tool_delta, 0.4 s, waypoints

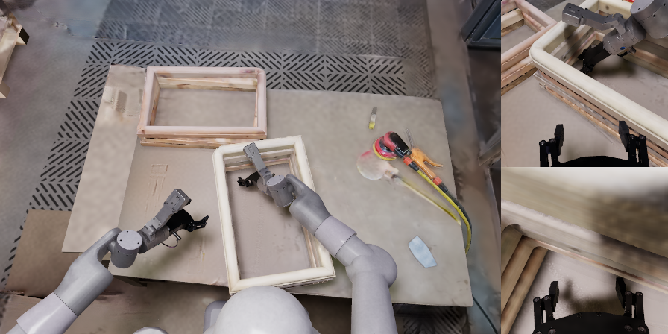R 3 1257 537, -37 76 54, 84 1 55, 71. L -159 1063 336, 55 60 58, 73 0 -69, 70. Camera 1314, 0 91 41, 100 0 0

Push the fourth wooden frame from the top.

R501500500496503504500 L500500500500500500501
